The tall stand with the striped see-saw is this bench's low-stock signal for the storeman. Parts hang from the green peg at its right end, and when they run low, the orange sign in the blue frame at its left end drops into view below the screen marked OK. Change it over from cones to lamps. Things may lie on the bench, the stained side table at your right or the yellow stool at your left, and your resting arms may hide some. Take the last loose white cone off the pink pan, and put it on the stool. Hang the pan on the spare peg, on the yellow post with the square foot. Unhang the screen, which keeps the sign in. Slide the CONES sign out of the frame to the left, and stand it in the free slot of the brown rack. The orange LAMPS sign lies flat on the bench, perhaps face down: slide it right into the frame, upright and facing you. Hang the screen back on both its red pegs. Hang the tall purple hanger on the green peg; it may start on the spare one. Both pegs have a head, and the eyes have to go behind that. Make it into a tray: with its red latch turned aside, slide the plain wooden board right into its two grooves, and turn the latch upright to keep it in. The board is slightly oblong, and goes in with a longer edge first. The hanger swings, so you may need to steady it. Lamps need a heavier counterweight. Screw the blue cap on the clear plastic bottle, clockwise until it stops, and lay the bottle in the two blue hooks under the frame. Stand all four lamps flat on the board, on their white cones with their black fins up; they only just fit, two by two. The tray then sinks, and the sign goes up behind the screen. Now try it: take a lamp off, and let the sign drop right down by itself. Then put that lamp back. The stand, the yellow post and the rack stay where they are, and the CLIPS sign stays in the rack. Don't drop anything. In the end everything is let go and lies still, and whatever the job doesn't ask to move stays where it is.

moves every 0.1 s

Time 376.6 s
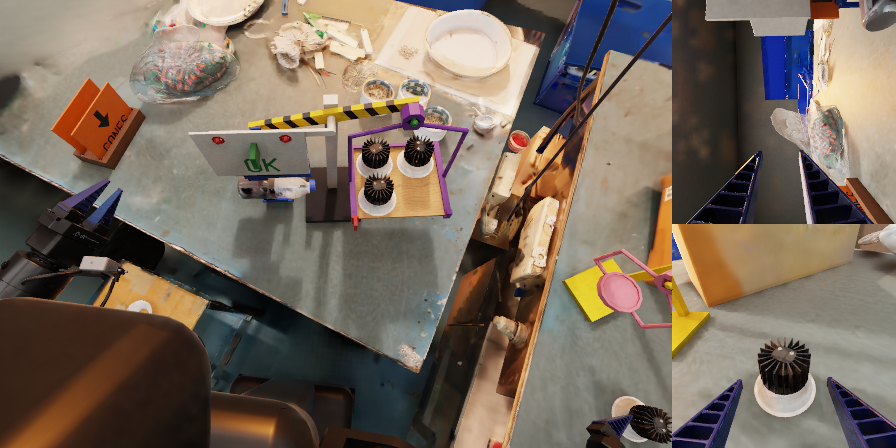C570 R643680212585526546547500412078e528630157 L400641321552501586499600499036e356636193

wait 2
R509504506e506509508
R519509511e514515515
R523509515
R521508512
R515506508e509514515
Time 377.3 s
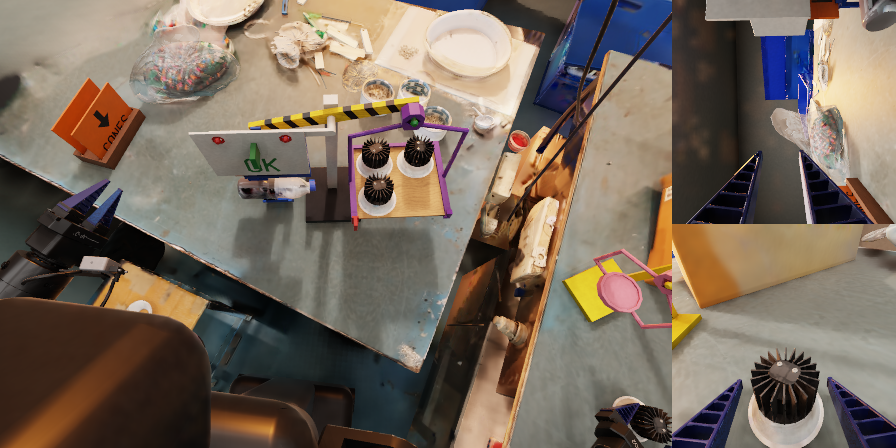C570 R652684217585527546547500412078e534634162 L400641321552501586499600499036e356636193

R507502504501500499466e502510509
R502499501501500499466e498506504
R500500500501500500479
R500500500500500500486
R500500500500500500486
